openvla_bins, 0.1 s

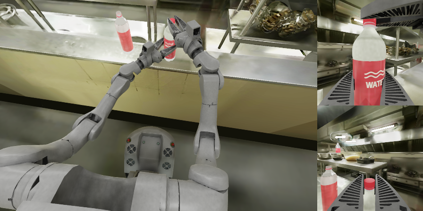R 70 -435 696, -42 -84 35, 91 -39 16, 30. L 76 -384 830, 74 -63 25, 68 67 -30, 80. Base. Camera 747, 0 -39 -92

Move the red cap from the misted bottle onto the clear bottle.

128 128 128 128 121 112 42 128 128 128 128 131 135 86 128 128 128
